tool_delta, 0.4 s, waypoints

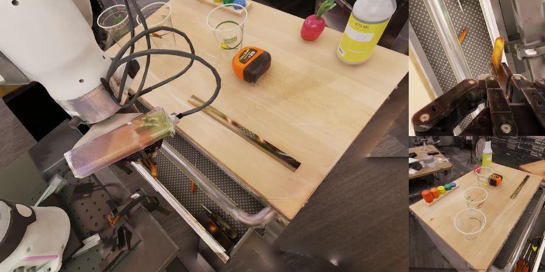R -197 408 180, 4 99 -15, -90 -3 -44, 10. Camera 451, -18 86 47, 98 20 0

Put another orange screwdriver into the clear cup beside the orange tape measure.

R389446381487535534490
